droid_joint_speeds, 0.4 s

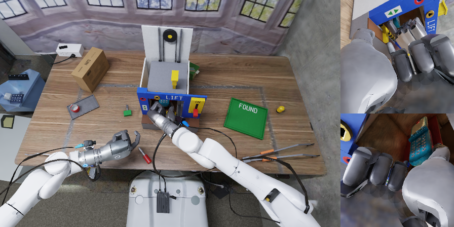R joints -33 -36 -54 -118 -152 35 12, 572 35 141, 98 -14 -15, -13 -99 3, 60, tips -61 -124 240, -58 -196 240, -21 -141 139, -5 -146 136, 10 -156 126. L joints 84 66 6 -113 129 9 41, 425 171 140, 94 -22 -27, -16 -96 24, 33, tips -47 141 228, -47 185 227, -19 147 133, 2 149 132, 19 156 121. Camera 150 12 880, 44 -1 -90, 1 -100 2

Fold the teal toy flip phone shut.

[0.05, -0.07, -0.02, 0.06, -0.01, -0.12, -0.17, 0.34, 0.000, 0.000, 0.000, 0.000, 0.000, 0.000, 0.000, 0.000, 0.000, 0.000, 0.000, 0.000, 0.000, 0.000, 0.000, 0.00, 0.00, 0.00, 0.00, 0.00, 0.00, 0.00, 0.63, 0.000, 0.000, 0.000, 0.000, 0.000, 0.000, 0.000, 0.000, 0.000, 0.000, 0.000, 0.000, 0.000, 0.000, 0.000]
